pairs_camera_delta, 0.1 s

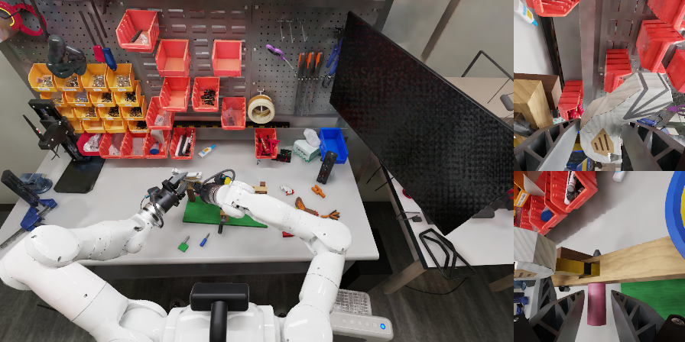R -233 85 1050, -60 -4 80, 69 48 54, 24. L -269 27 1026, 53 -67 51, -4 -62 -78, 34. Camera 1046, 3 -62 -78

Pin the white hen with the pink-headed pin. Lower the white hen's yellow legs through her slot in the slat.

R: grip=+1 | L: position x=-4 y=+2 z=+3 rotation rx=-0.1 ry=+3.6 rz=-2.9 grip=-34
